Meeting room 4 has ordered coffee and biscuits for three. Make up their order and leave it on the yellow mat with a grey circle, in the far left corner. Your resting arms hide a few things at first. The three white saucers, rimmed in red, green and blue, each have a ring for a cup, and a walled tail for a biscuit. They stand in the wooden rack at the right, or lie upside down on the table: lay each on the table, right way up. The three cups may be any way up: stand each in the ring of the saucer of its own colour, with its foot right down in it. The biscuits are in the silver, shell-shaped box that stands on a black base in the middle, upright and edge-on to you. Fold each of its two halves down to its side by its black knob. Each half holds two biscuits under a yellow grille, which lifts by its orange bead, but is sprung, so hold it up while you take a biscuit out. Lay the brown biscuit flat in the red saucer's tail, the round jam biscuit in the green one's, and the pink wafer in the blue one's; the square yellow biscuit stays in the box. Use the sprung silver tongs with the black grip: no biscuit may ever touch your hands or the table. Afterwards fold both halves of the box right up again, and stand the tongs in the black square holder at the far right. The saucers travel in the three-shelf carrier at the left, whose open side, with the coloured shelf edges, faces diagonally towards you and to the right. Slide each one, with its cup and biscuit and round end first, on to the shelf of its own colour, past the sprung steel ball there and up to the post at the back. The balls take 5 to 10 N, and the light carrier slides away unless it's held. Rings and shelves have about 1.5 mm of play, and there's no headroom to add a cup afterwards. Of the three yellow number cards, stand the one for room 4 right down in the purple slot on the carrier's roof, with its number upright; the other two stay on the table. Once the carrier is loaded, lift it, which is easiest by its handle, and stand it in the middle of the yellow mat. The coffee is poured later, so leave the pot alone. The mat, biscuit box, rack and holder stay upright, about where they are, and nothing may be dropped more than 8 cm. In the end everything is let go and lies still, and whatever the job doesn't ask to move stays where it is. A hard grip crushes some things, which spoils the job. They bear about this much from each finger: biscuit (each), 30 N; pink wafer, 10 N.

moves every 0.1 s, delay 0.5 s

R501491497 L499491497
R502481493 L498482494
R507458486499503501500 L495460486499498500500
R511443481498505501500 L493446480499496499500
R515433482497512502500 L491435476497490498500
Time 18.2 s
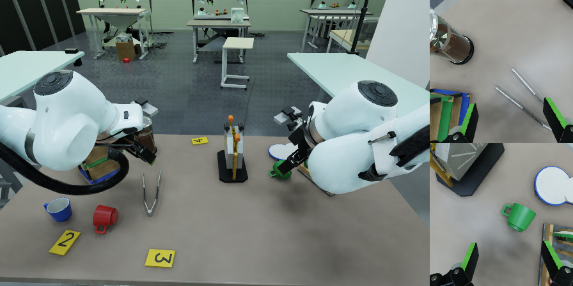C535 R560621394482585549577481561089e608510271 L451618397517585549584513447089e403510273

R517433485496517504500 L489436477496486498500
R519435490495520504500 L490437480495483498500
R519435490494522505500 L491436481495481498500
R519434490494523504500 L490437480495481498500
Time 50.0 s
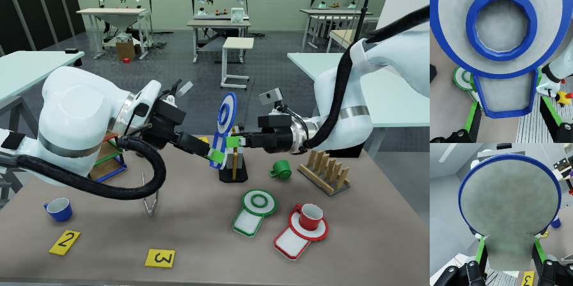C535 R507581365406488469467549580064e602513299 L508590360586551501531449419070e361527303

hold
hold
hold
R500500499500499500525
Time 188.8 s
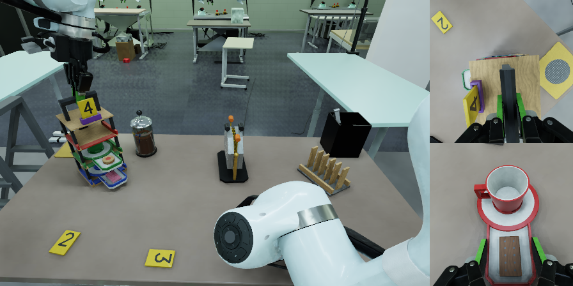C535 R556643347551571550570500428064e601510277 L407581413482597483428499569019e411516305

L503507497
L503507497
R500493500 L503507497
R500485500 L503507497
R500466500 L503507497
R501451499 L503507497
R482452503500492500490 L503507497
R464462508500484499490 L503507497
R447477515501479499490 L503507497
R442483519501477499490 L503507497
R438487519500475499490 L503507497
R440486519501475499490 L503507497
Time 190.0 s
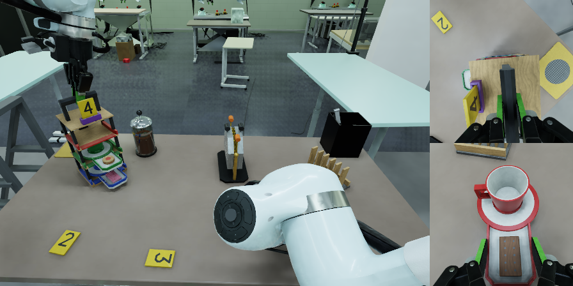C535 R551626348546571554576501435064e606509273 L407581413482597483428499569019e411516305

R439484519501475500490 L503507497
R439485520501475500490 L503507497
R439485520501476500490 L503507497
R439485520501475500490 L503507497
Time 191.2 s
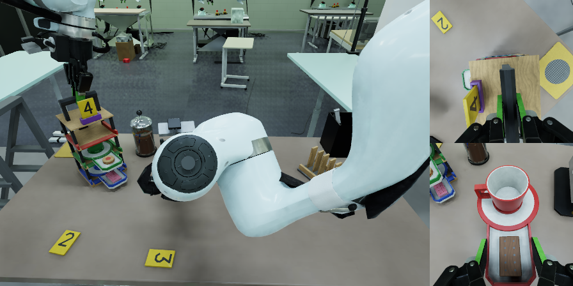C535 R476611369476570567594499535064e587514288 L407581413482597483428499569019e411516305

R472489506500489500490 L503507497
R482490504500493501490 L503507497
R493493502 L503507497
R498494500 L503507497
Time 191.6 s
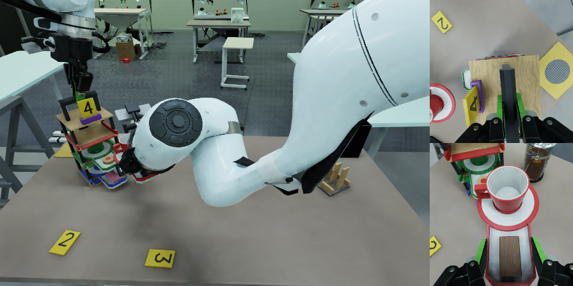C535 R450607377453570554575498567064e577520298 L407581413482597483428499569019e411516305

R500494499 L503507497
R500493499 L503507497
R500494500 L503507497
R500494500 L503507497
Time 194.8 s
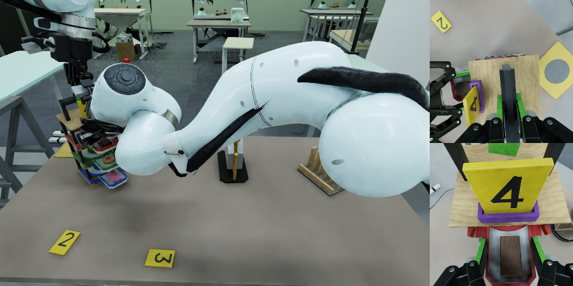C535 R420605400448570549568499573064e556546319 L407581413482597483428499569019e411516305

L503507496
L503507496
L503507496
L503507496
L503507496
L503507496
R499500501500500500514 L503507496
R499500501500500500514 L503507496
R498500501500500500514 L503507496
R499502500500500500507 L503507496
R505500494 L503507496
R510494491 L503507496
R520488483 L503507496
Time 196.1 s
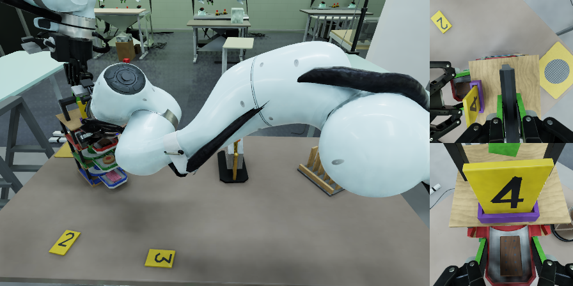C535 R420604401448570549568499573075e556546319 L407581413482597483428499569019e411516305

R525485478 L503507496
R522489481 L502500496
R515494488 L502493497
R505500496 L498481501499502500490
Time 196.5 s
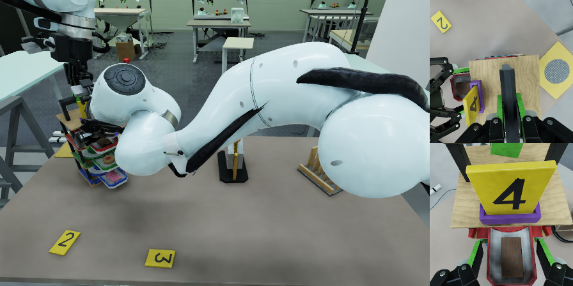C535 R422603398448570549568499573078e559542317 L407581413482597483428499569019e411516305

R501501499 L494469507501504500490
L477474525501515500490
L464487538500525500490
L456501550500528500490
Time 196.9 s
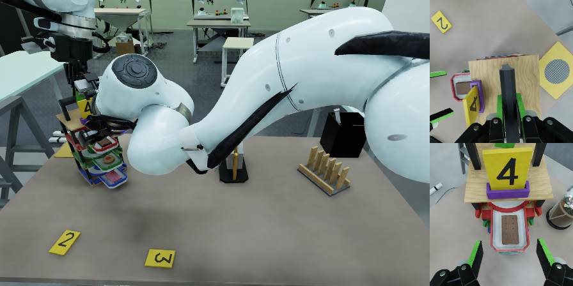C535 R429598392448570549568499573078e564534313 L407581412482597482428499569019e411516306

L459499551501528500490
L463495545500527499490
L463495544500527499490
L469498538500523499490
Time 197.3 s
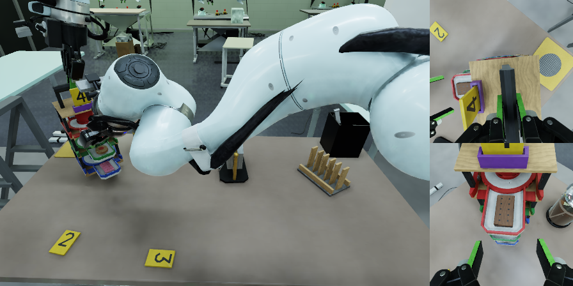C535 R429599392448570549568500573078e564534313 L399573421479597486444500583019e411519311

L475497532501519500490
L487494519501512500490
L492493512501507499490
L497494504500504499490
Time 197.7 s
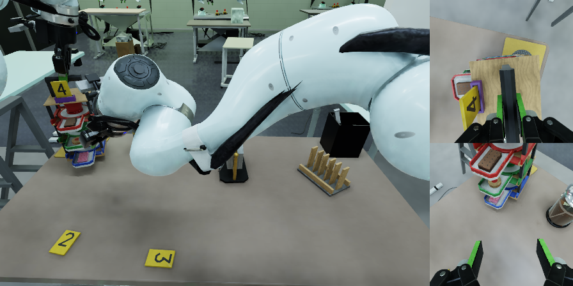C535 R429599392448570549568499573078e564534313 L380576443475597497486500599019e410528326

L499495501
L501494499
L501494499
L501494499
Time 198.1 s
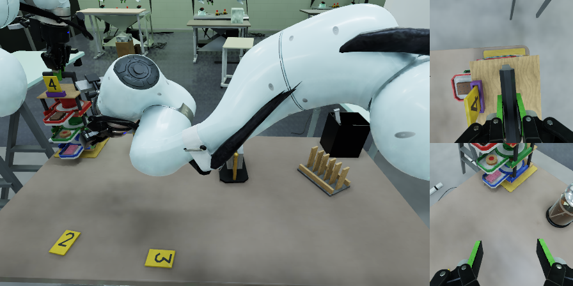C535 R429599392448570549568499573078e564534313 L374576451475597501502499600019e407533333

L501494499
L500496499
hold
hold
hold
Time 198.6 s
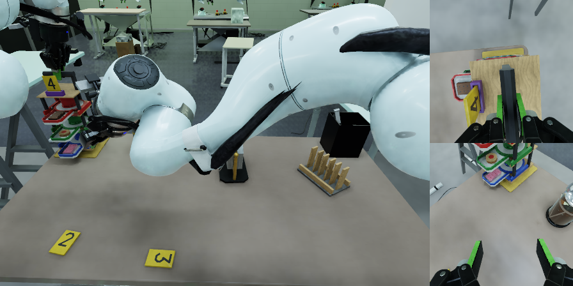C535 R429599392448570549568499573078e564534313 L374576451475597501502499600019e407534333

hold
L500504501
L501508502
L501513502499500501490
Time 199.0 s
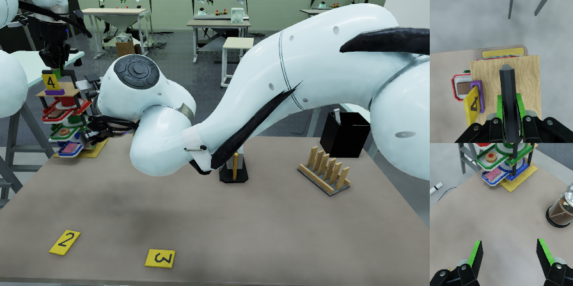C535 R429599392448570549568499573078e564534313 L374575450475597501503499600019e407533333

L501513502
L500511501
L499508501
L499506500
L499506500
L500506500
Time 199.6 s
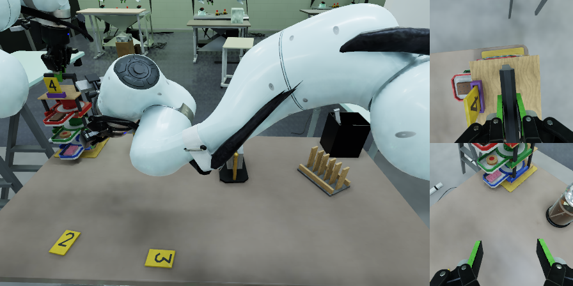C535 R429599392448570549568499573078e564534313 L375579451475597500503500600019e407533333

L499505500
L499505500
L499505500
L499505500
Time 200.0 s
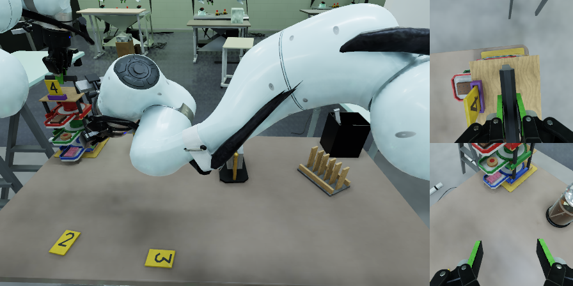C535 R429599392448570549568499573078e564534313 L375580451475597501503500600019e408533333

L499505500
L499505500
L499505500
L499505500
L499505501
L499505501
L499505501500499500522
L499505501500499500522
L499505500500500500522
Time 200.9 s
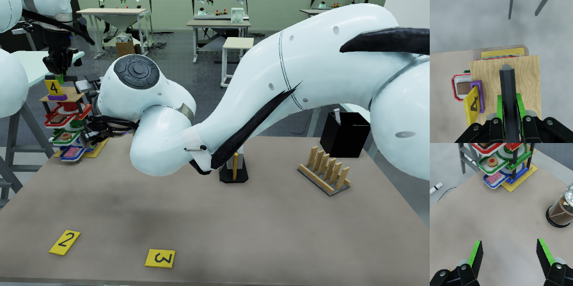C535 R429599392448570549568499573078e564534313 L375580451475597501503500600019e408533333

L501501500500500500514
L504489499
L505483499
L508473500
L509467500
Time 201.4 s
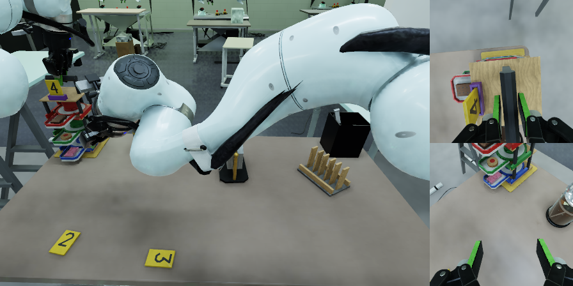C535 R429599392448570549568499573078e564534313 L374581451474597501502500600039e408533333

L508473500
L505483500
L502496502
hold
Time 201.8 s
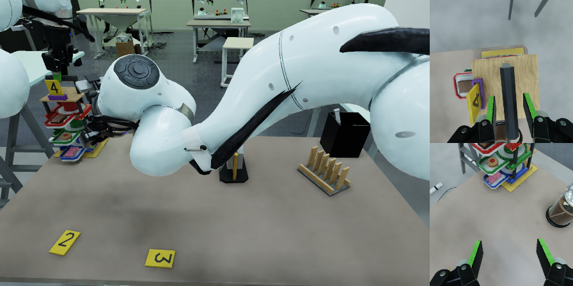C535 R429599392448570549568499573078e564534313 L376575451474597501502499600041e407534334

hold
hold
hold
hold
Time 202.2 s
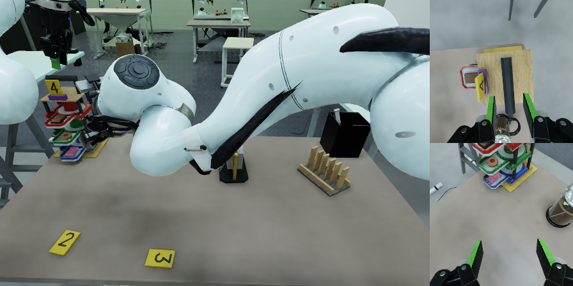C535 R429599392448570549568499573078e564534313 L378566451474597501502500600041e407538338

hold
hold
hold
hold
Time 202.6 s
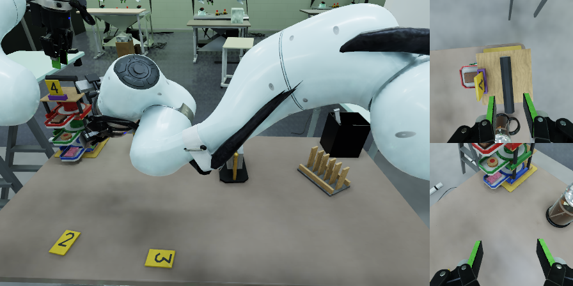C535 R429599392448570549568499573078e564534313 L378566451474597501502500600041e406539338

hold
hold
hold
hold
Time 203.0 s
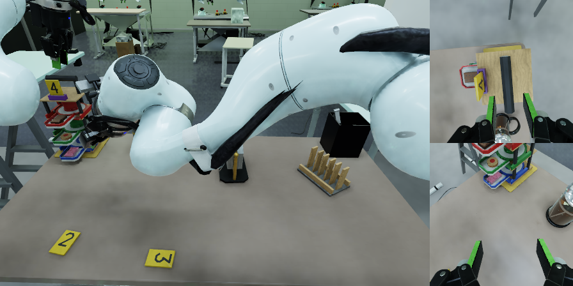C535 R429599392448570549568499573078e564534313 L378566451474597501502500600041e406539338

hold
hold
hold
hold
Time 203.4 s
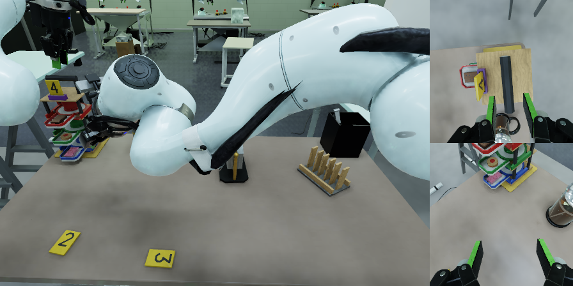C535 R429599392448570549568499573078e564534313 L378566451474597501502500600041e406539338

done
